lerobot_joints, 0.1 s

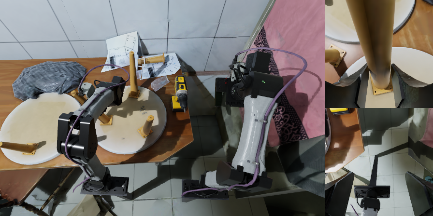R joints -12 85 111 -86 -6 -10, 276 -276 322, 50 1 -86, 0 -100 -1, 87. L joints -7 100 75 -63 -62 -87, 331 321 152, 13 87 -48, 99 -15 0, 37. Camera -96 -26 891, 51 1 -86, 4 -100 1
{"right_j1.pos": -11.6, "right_j2.pos": 84.7, "right_j3.pos": 110.8, "right_j4.pos": -86.5, "right_j5.pos": -6.2, "right_j6.pos": -10.1, "right_grip.pos": 100, "left_j1.pos": -7.3, "left_j2.pos": 99.6, "left_j3.pos": 74.7, "left_j4.pos": -63.0, "left_j5.pos": -61.6, "left_j6.pos": -87.4, "left_grip.pos": 42}

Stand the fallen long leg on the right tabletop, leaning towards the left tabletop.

{"right_j1.pos": -11.6, "right_j2.pos": 84.7, "right_j3.pos": 110.8, "right_j4.pos": -86.5, "right_j5.pos": -6.2, "right_j6.pos": -10.1, "right_grip.pos": 100, "left_j1.pos": -7.3, "left_j2.pos": 99.6, "left_j3.pos": 74.2, "left_j4.pos": -62.3, "left_j5.pos": -60.0, "left_j6.pos": -87.4, "left_grip.pos": 0}
